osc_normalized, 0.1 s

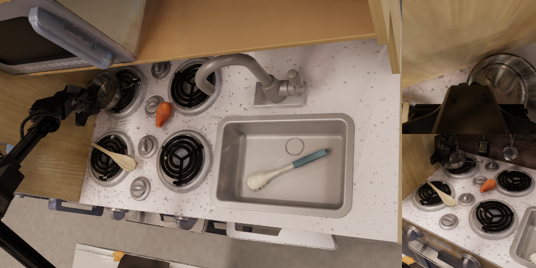R 396 181 116, 23 41 -88, 93 -36 8, 5. Camera 139 -503 767, 24 49 -84, 11 -87 -48

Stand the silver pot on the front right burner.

[-0.001, -0.003, 0.016, 0.000, 0.000, 0.000, 1.00]
